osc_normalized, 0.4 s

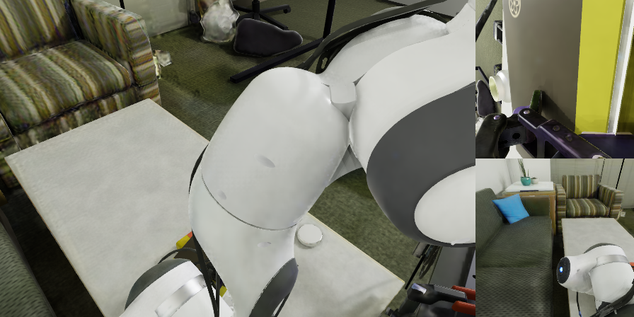R 494 148 52, 6 -78 -62, -6 62 -78, 89. Camera 236 446 756, 45 -60 -66, -80 -60 0

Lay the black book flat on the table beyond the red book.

[-0.003, 0.001, 0.003, 0.000, 0.000, 0.000, -1.00]
